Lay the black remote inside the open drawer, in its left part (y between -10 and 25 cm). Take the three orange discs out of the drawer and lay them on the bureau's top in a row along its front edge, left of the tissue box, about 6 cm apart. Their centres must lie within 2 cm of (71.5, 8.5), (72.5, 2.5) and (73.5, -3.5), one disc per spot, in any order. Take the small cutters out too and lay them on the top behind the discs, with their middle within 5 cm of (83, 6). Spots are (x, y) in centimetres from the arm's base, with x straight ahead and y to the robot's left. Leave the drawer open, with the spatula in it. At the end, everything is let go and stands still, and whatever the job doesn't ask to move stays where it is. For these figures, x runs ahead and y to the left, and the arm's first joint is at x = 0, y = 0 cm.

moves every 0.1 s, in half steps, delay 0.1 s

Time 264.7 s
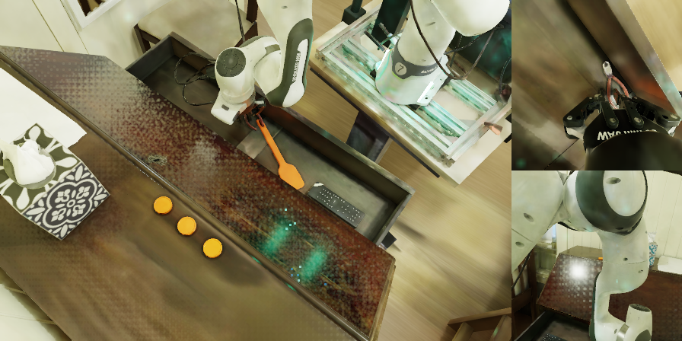C564 R492755418506597523598489519028e538590406

R500500500500502500472
R500500500500502500475
R502500499500500500486
R502502499500500500494
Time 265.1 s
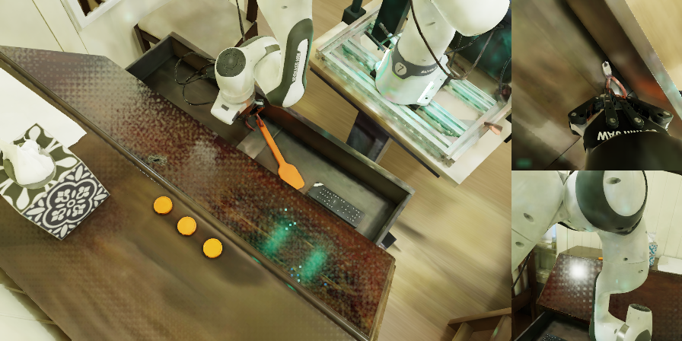C564 R492755418506597523598490519006e538590406

R502500499500500500494
R501490497500500500494
R500478493
R499452488
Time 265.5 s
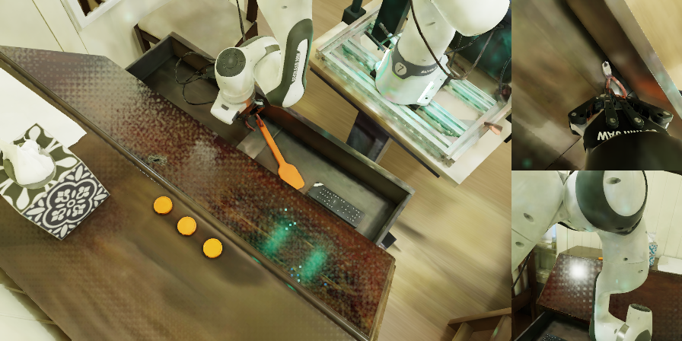C564 R492755418506597522598490518006e538590406

R498424482
R502388467
R512358453
R521334428502494496494
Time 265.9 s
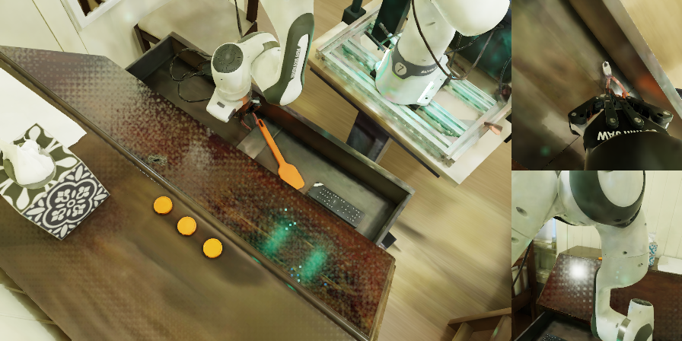C564 R489749415504597522598492518006e542586406

R525322408502490496494
R528322392502484499494
R527326383500478500494
R526336381501472502494
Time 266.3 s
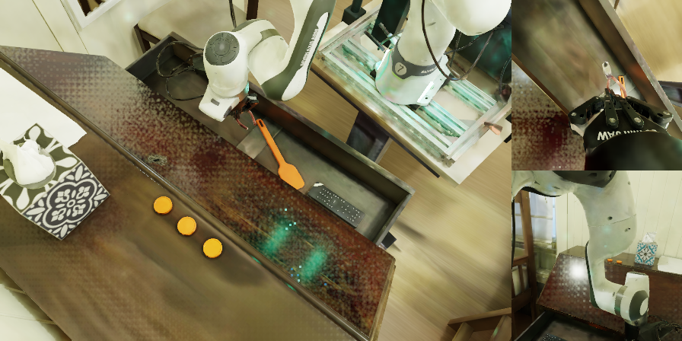C564 R487727401502598522597493524006e555573407

R523344381501468502494
R517350382502464503494
R508356381502460503494
R499358377501456504494
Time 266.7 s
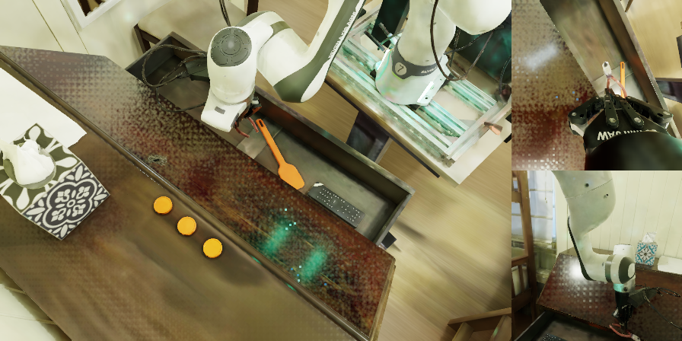C564 R487706380495598521593497537006e568564407

R495362375502452506494
R491366373503450505494
R489370370503450505494
R487374366504450507494
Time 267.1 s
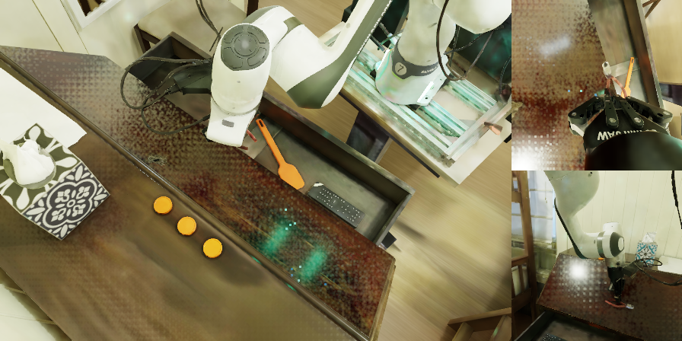C564 R484688359485597517582503557006e576561407

R484378366504450507494
R480382364504450507494
R477384363506452505494
R471392358506454505494
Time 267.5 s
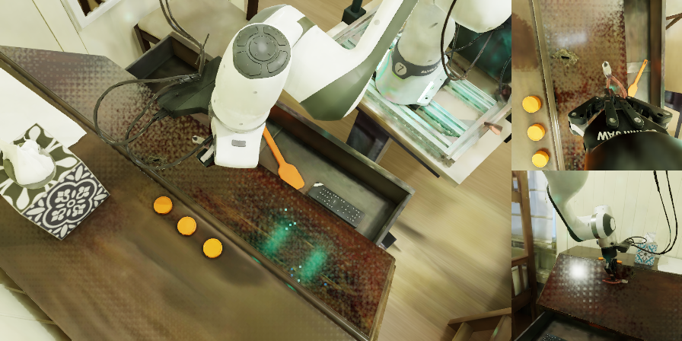C564 R482670337476597511566508574006e578561404

R466400354506456505494
R459410347508460504494
R455416345508462504494
R450428345508468504494
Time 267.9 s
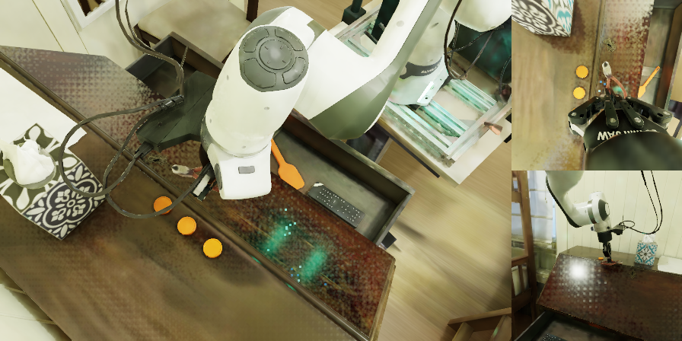C564 R478655315471595504550512586006e576564398

R445438348509472506494
R443458360509478503494
R443472367509484503494
R444496386508490502494
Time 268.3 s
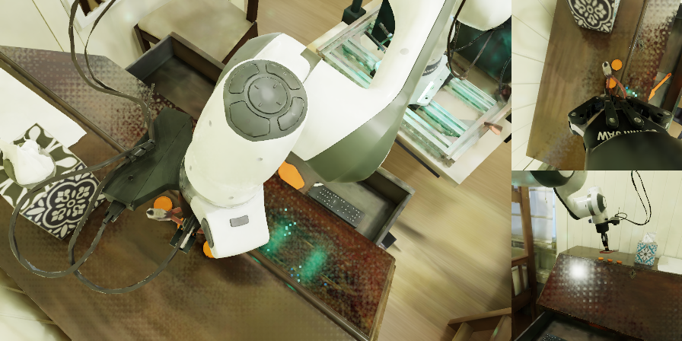C564 R473647293468595500538513592006e568572387

R444512400508494502494
R451526427508496502494
R456532450508496502494
R465530470507496503494
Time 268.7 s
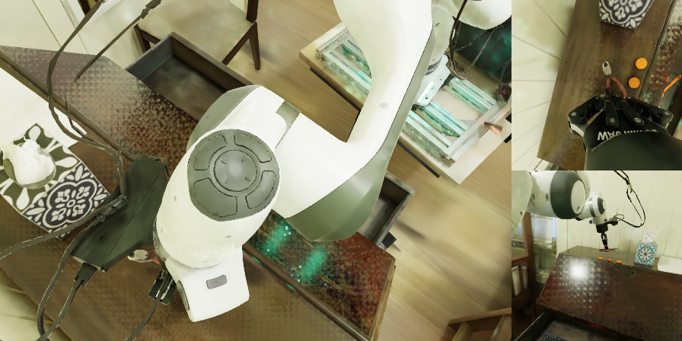C564 R467650279468595500536512592006e560586376

R473526485507496503494
R479520495507496503494
R484516498508496504494
R487514502508496504494
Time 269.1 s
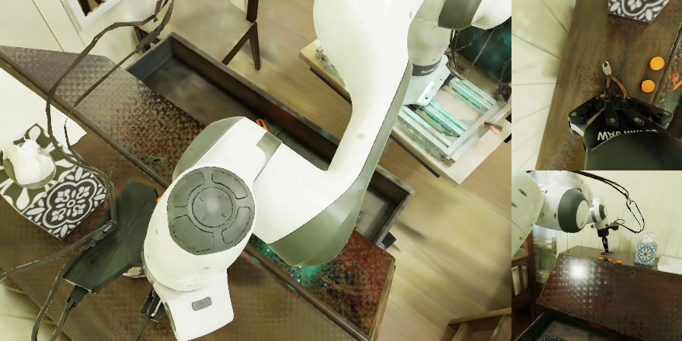C564 R464657276469595500537512592006e556593372

R487512502508496504494
R489504502506496505494
R491498501506496505494
R492498503506496505494
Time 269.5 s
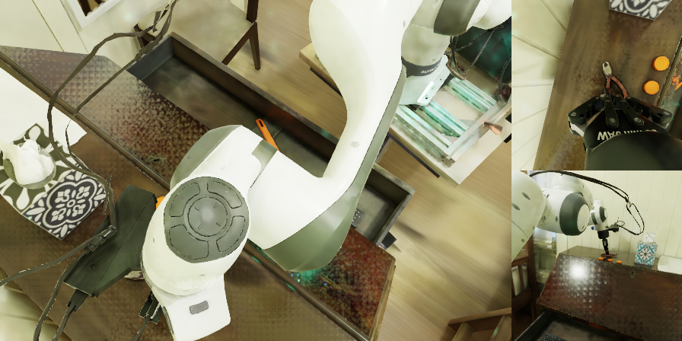C564 R463659275469595501537511592006e556595371

R492496503506496505494
R492496503506496505494
R492496503506496505494
R494498502505496504494
R497498502
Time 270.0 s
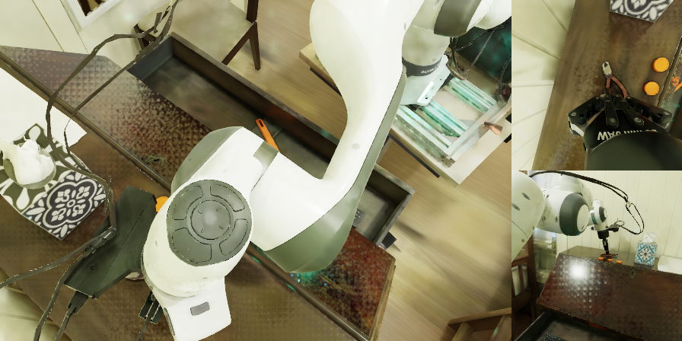C564 R463659275468595502536510593006e556595370

R498498504
R498498504
R501498504
R502498503
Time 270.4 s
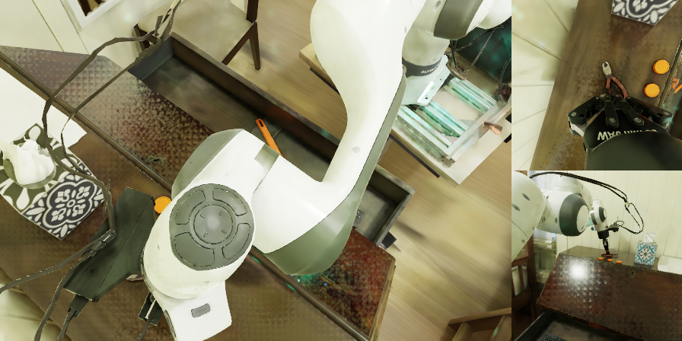C564 R462659275467594502534510593006e556596370

R504498502
R504498502
R504498502
R503498501
R503496501
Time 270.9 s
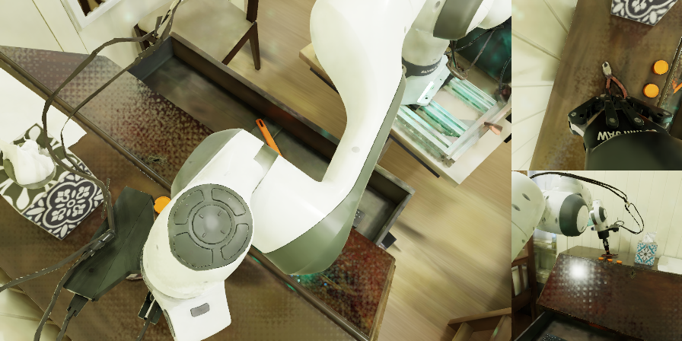C564 R462659276467594503535509593006e556596370

R502496499
hold
hold
hold
hold
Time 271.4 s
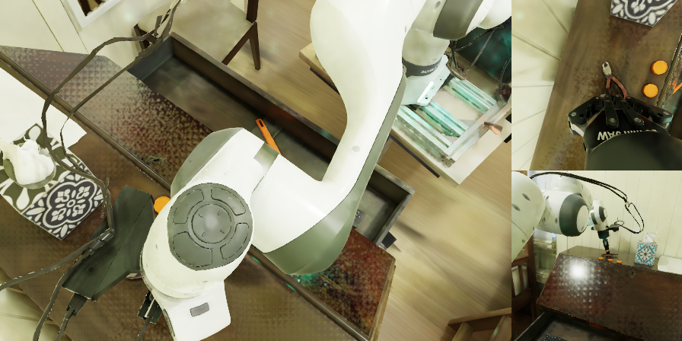C564 R462659276467594503535509593006e556596370

hold
R503500501500500500530
R503500501500500500530
R503500501500500500528
R503498501500500500519
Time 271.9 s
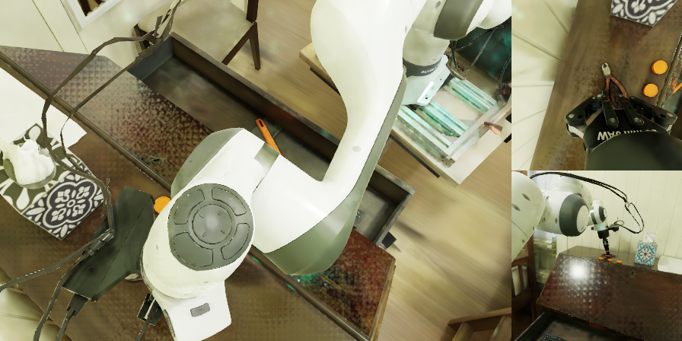C564 R462659276467594503535509593022e556596370

R504490499500500500509
R507482500
R515462504
R522442507
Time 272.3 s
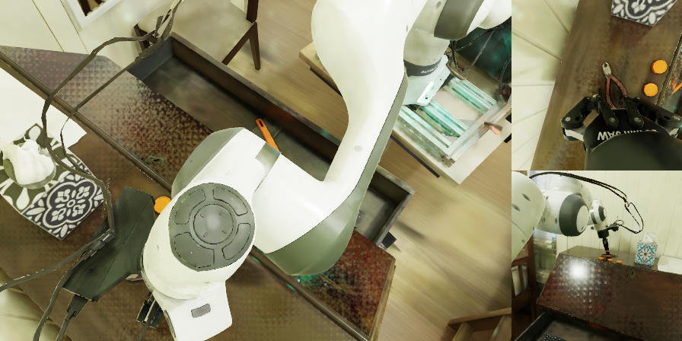C564 R463658275467594503535509593036e556595370

R532420519
R539404529
R541408540
R544420550
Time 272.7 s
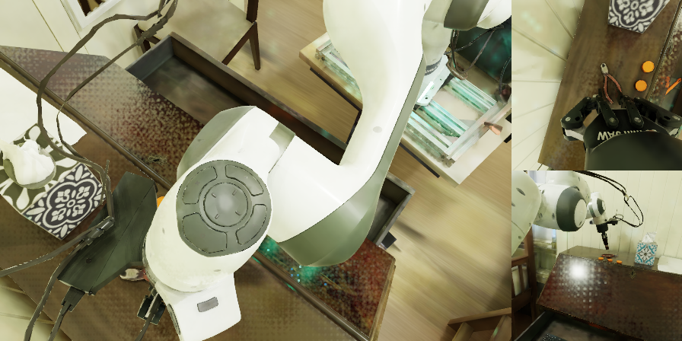C564 R465647276466594502535510593036e558592371

R543444553
R540460552
R536478546
R531488539
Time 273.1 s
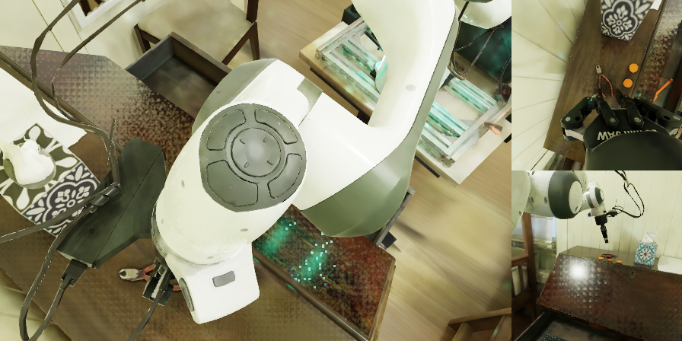C564 R469636280465594503534510593036e562584375

R525498529
R519504524
R515508519
R513508515
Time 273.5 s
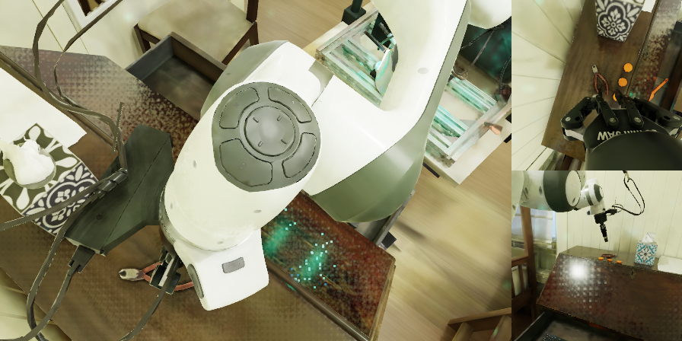C564 R471634283465594504534509593036e564581378

R512508514
R511506512
R508504512
R504504507
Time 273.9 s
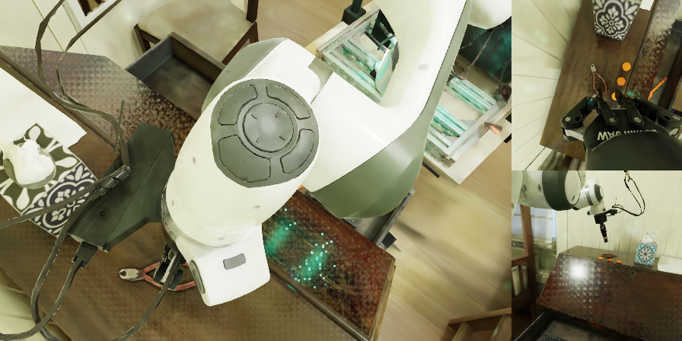C564 R472635284467594504535509593036e564580379

R503504501
R501506497
R498504494
R497502495
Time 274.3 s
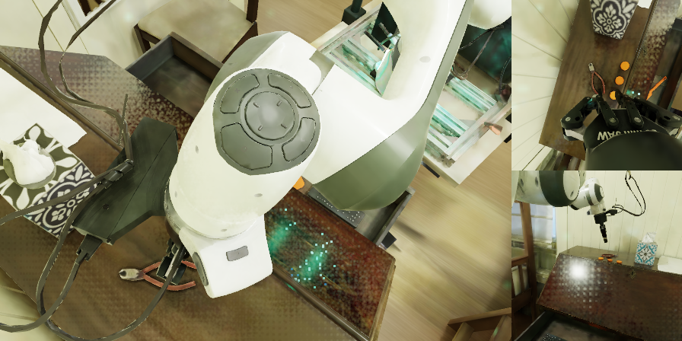C564 R473635285467594503535509593036e565578380

R497500495
R496500498
R496500498
R496500498
R496500498
hold
hold
hold
R498500497
hold
hold
R498500497
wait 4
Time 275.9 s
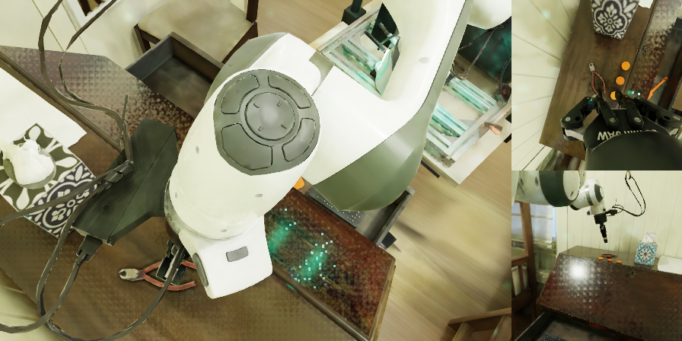C564 R473635285467594503535509593036e565578380

hold
hold
hold
hold
